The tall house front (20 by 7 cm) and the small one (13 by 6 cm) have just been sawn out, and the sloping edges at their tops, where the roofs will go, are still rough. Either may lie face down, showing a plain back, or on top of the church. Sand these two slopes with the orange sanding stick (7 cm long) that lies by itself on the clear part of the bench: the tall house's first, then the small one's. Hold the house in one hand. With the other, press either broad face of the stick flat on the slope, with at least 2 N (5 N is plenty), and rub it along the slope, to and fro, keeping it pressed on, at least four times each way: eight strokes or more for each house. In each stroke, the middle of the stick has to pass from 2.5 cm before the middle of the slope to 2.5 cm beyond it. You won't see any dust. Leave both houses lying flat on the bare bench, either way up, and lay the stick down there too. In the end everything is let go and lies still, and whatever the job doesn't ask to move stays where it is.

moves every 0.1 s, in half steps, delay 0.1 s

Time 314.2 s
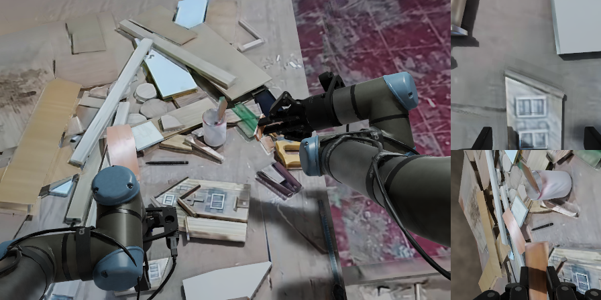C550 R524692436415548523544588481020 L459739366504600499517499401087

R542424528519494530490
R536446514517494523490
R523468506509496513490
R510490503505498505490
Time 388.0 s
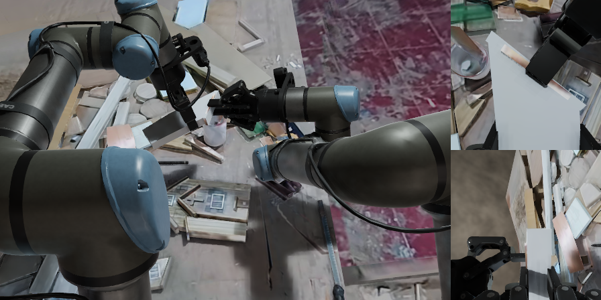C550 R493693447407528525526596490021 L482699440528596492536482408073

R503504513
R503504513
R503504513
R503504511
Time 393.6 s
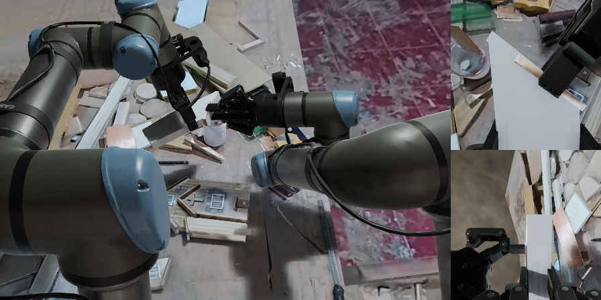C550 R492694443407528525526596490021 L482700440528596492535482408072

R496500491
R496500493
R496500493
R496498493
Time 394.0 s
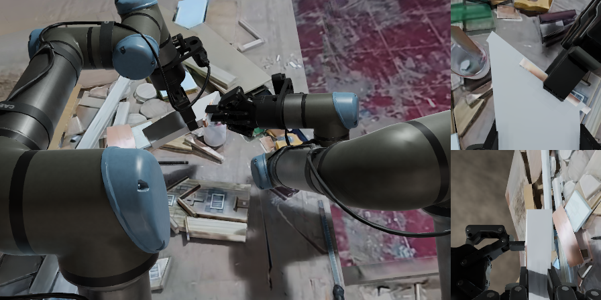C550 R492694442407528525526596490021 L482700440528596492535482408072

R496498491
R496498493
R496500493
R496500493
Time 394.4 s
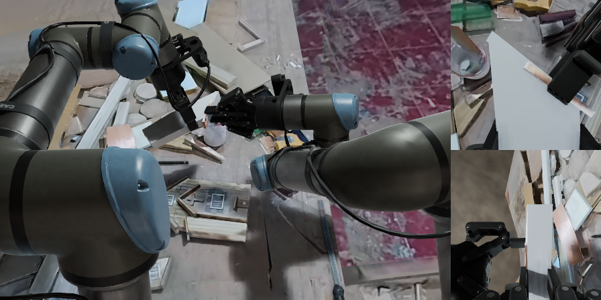C550 R491694441407528525526596490021 L482700440528596492535482408072

R496500493
R496500493
R496500493
R496500493
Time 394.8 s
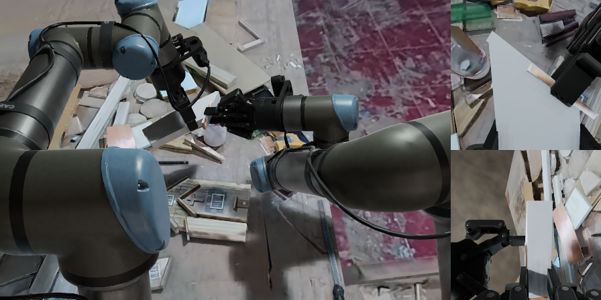C550 R491694440407528525526596490021 L482700440528596492535482408072

R497500495
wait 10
R508498500
R538490506501498498490
R579478513501498496490
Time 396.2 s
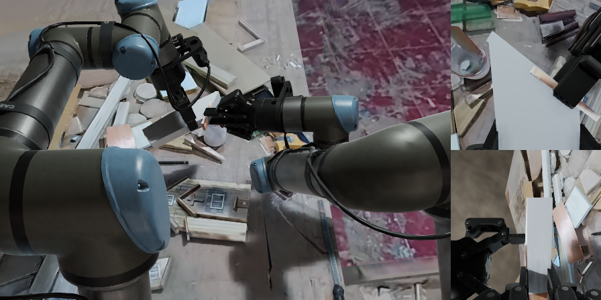C550 R492693439407528524527596490021 L482699440529595492535482408073

R618464517502498494490 L497500503
R636454512502498494490 L497500503
R642448505
R633448499502500499490
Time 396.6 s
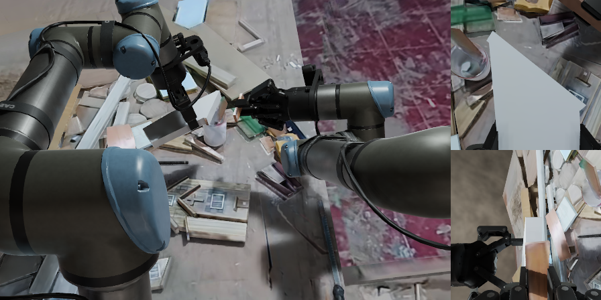C550 R515686442408532523530595491021 L482699440529596492535482408073

R609456494
R572470493
R534486497
R511496499
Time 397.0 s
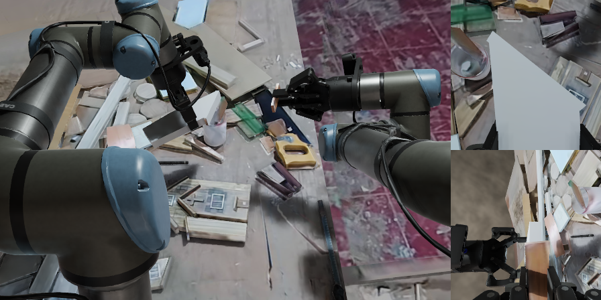C550 R530680441408531524530595491021 L482699440529596492535482408073

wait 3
L504502493
L519512474499504502490
L540526444501508504490
L560540415504512509490
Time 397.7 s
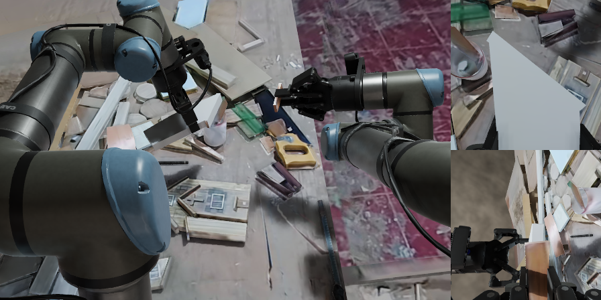C550 R530680441408531524530595491021 L485702436527596491534482408073

L572552389505512512490
L576560365507514514490
L573566346507516512490
L564572331509518513490
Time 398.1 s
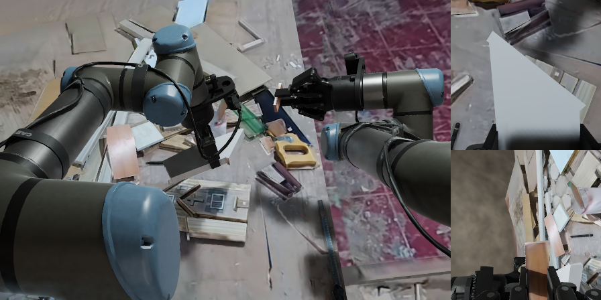C550 R530680441408531524530595491021 L498712414519598493527488404073

L554574322509518513490
L540572320509516513490
L526566329509516513490
L513560344509514511490
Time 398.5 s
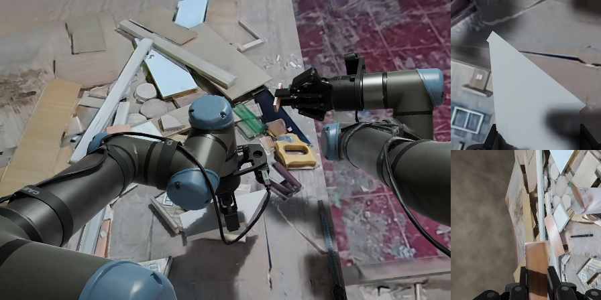C550 R530680441408531524530595491021 L506726382510599497517495402073

L504550369508512508490
L499538398507508506490
L496524437503506503490
L498510470
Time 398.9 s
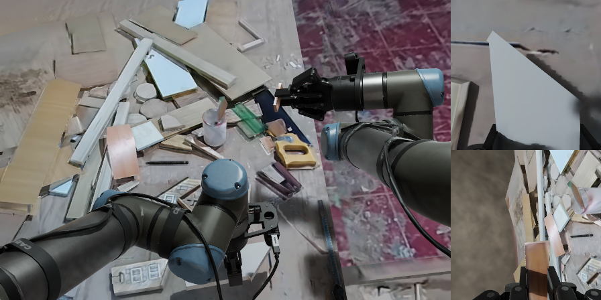C550 R530680441408531524530595491021 L506733362506600501511500401073

L500502494
hold
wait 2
L501512498
L501524498
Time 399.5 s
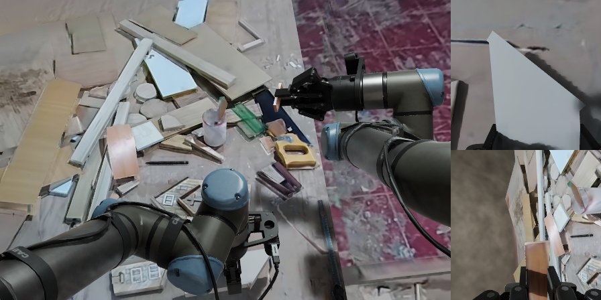C550 R530680441408531524530595491021 L506734361506600501511500401073

L501528498
L501528498
L501530498
L501528498
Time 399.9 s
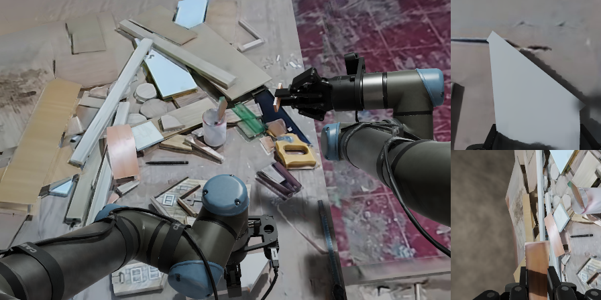C550 R530680441408531524530595491021 L506739361506600501511500401073

L501528498
L501528498
L501534496
L501532498
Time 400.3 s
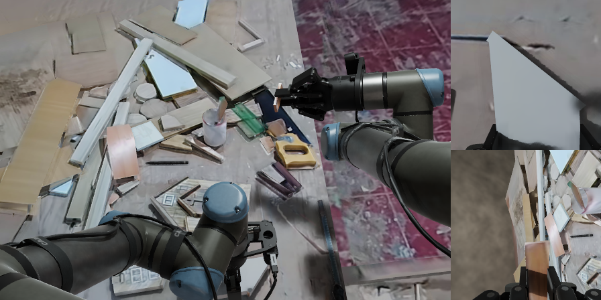C550 R530680441408531524530595491021 L506744361506600501511500401073

L501522498
L499514498
L499508498
L499510498
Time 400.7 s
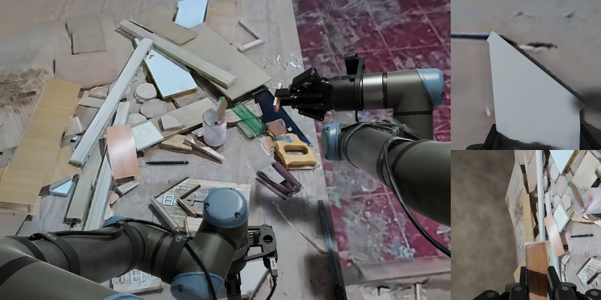C550 R530680441408531524530595491021 L506747361506600501511500401073

L500510500
L500508500
L501506498
L499502498500500500515
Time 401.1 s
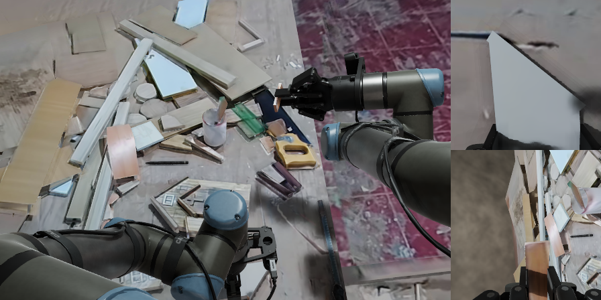C550 R530680441408531524530595491021 L506748361506600501511500401073

L499502498500500500515
L501500498500500500515
L500500500500500500512
hold
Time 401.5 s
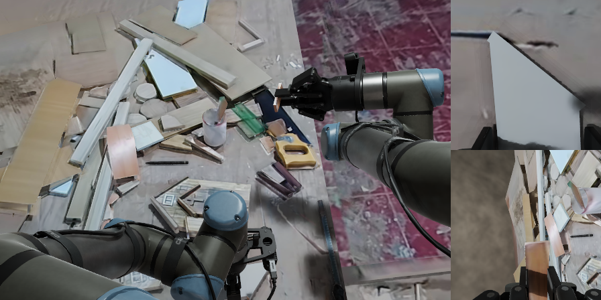C550 R530680441408531524530595491021 L506749361506600501511500401087

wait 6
L500488500
L500476500
L500478500
L501478502
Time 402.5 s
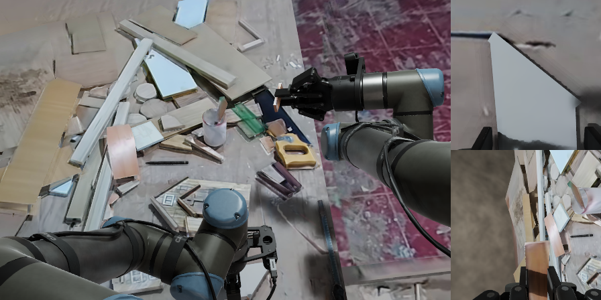C550 R530680441408531524530595491021 L506746361506600501511500401087

L501474502
L501474502
L500474500
L500472500
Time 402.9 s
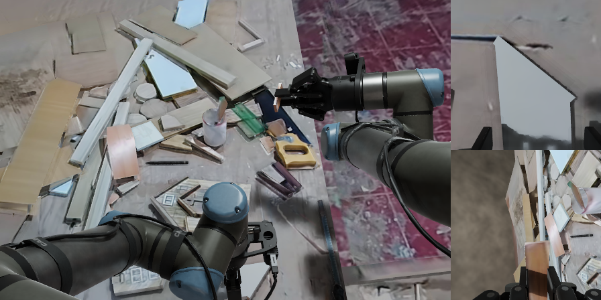C550 R530680441408531524530595491021 L506742361506600500511500401087

L501472502
L501484502
L501496502
hold
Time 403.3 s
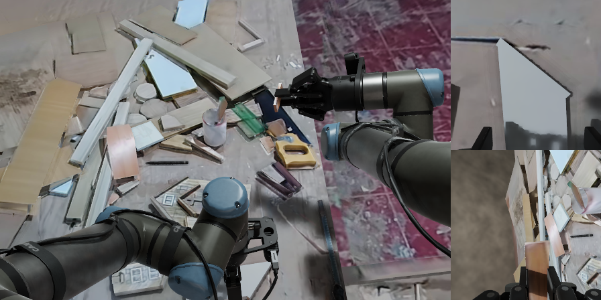C550 R530680441408531524530595491021 L506739361506600501511500401087

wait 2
L479498509
L420498526501498502500
L346500539500498506500
L291502537500496508500
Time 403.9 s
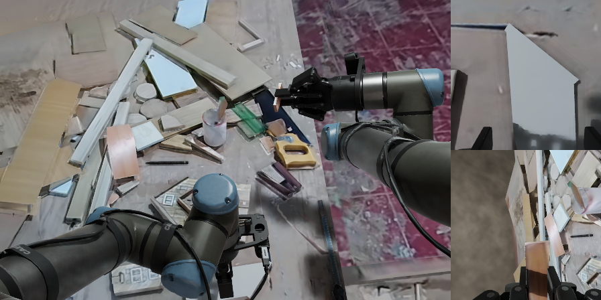C550 R530680441408531524530595491021 L494739365504600501512501401087

L282504518499498510500
L310504496498498508500
L373504488498498506500
L442502491
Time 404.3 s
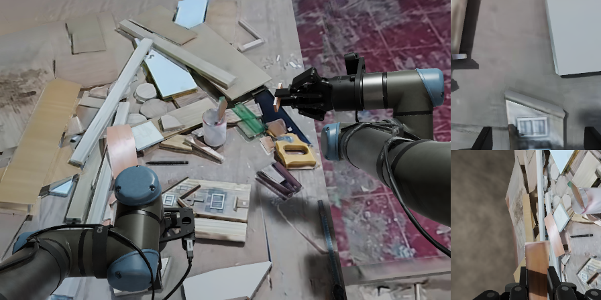C550 R530680441408531524530595491021 L459739366500600500513500401087

L486502496
hold
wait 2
L501512498
L501524498
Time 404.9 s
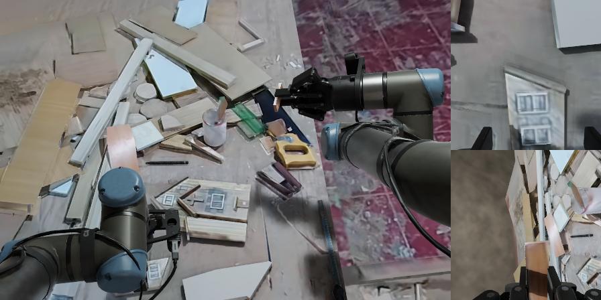C550 R530680441408531524530595491021 L457740366499600500514501401087

L501526498
L500524500
L500522500
L500526500
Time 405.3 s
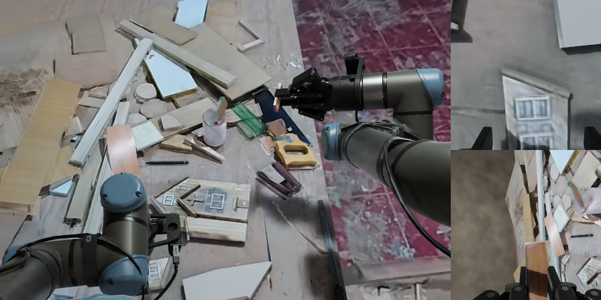C550 R530680441408531524530595491021 L457744366499600500514501401087

L499526498
L501520498
L501514498
L500506500500500500460
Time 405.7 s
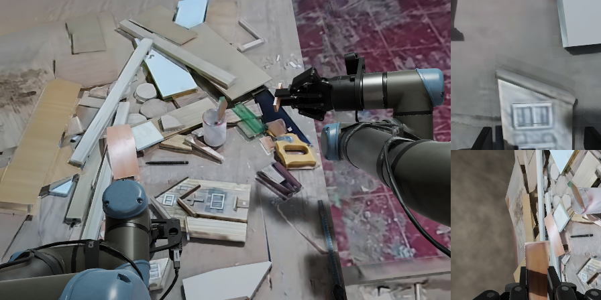C550 R530680441408531524530595491021 L457748366499600500514501401087

L498504499500500500460
L498500499500500500460
L500500500500500500460
L500500500498500499460
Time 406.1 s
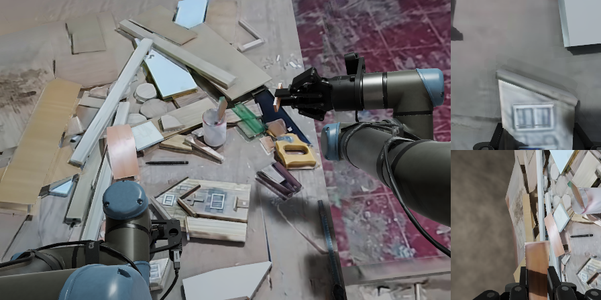C550 R530680441408531524530595491021 L457748366499600501514501401064

L500500500498500499460
L500500500500500500460
hold
hold
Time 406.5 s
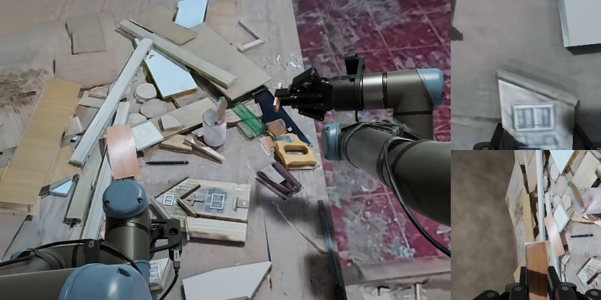C550 R530680441408531524530595491021 L457748366499600500514501401064

hold
hold
L500490500
L500478500
L499468502
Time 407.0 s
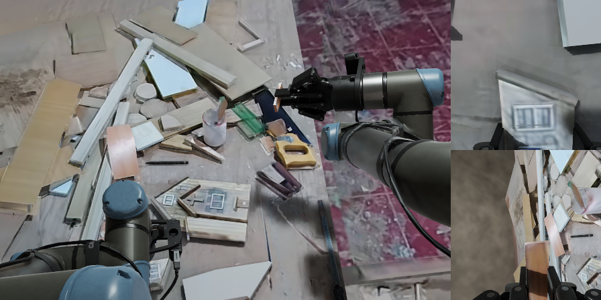C550 R530680441408531524530595491021 L457747365499600500514500401064

L499466502
L499468502
L499466502
L499466502
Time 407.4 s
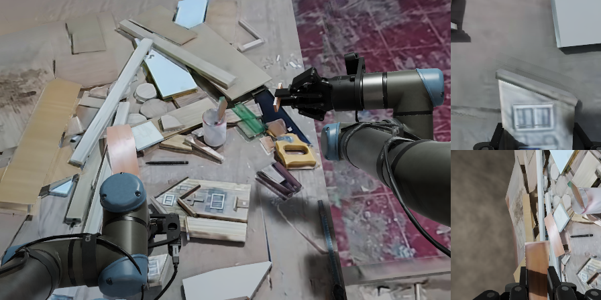C550 R530680441408531524530595491021 L457741365499600500514500401064

L499466502
L499480504
L499490504
hold
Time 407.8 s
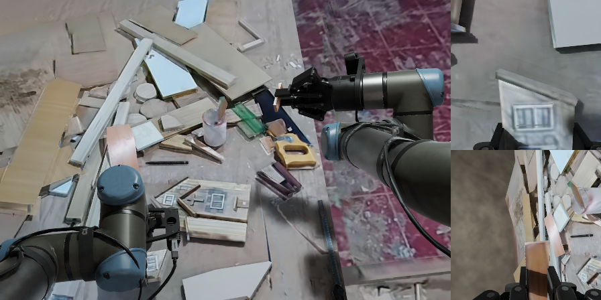C550 R530680441408531524530595491021 L457737365499600500514500401064

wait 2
L502496509
L505486528499500498490
L510474555499502496490
L517458583498502491490
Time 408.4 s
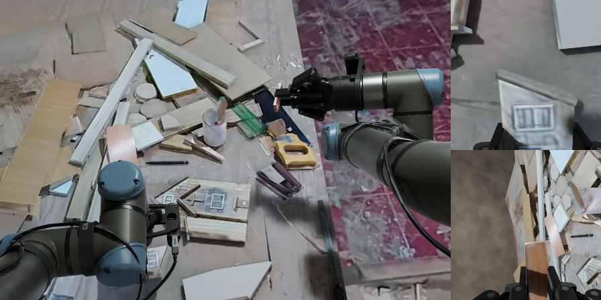C550 R530680441408531524530595491021 L458735370500600500514500401064

L525448606499502489490
L530440626497502487490
L535434640497502487490
L539430645495502486490
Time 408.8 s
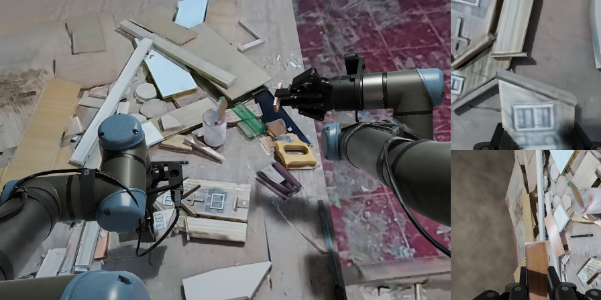C550 R530680441408531524530595491021 L463724392508600499512498401064

L547428649496502484490
L550430646496502484490
L551434642496502484490
L551438632495502486490
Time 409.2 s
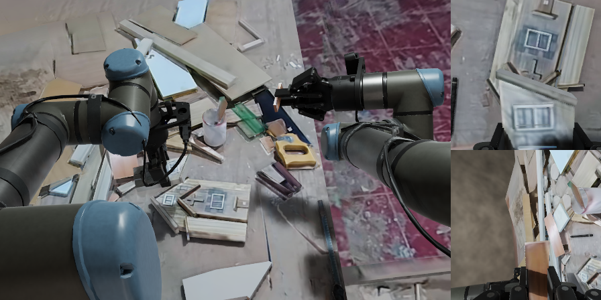C550 R530680441408531524530595491021 L471711418517599496510494401064

L552444620495502486490
L551450603495500486490
L545458587497500489490
L537468568496500491490
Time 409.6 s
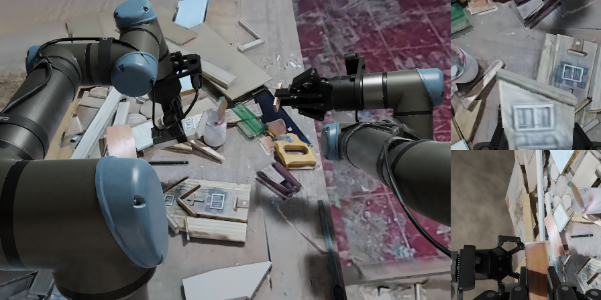C550 R530680441408531524530595491021 L480701438525597493509491401064

L530478550498502493490
L519488530
L509496513
L503500503
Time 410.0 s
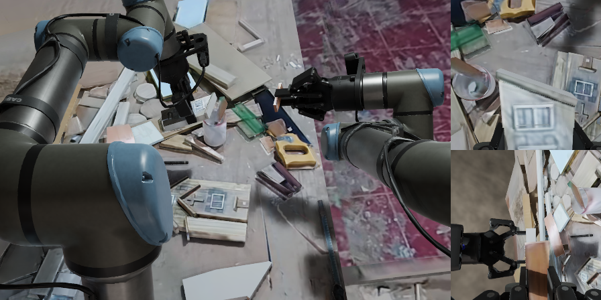C550 R530680441408531524530595491021 L483698445528596492508490401064

hold
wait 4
R483506502
R443522503502498501490
R391542504
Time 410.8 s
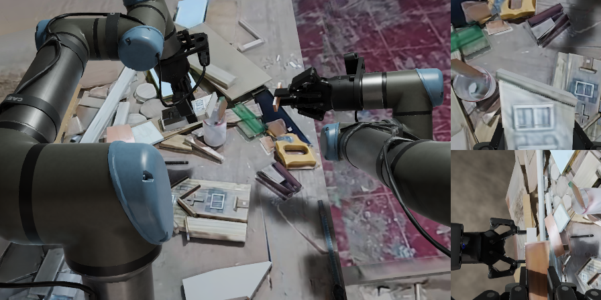C550 R527681441408531524530595492021 L484698445528596492508489401064

R352554501
R342552494
R358542489499500502490
R402528488
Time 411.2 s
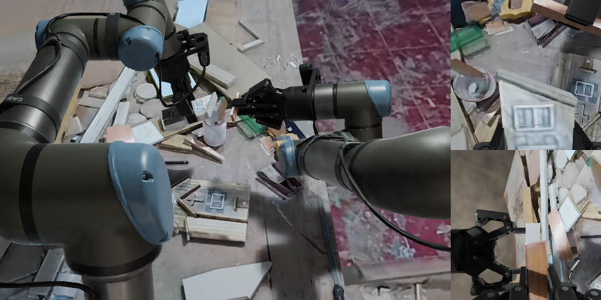C550 R501689440408531524530595493021 L484698445528596492508489401064

R454514494
R488506499
hold
hold
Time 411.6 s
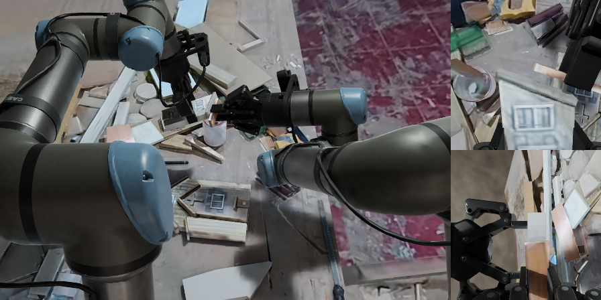C550 R495691439408530524529595493021 L484698445528596492508489401064

hold
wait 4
R490504497502502501490
R482508497
R480510499
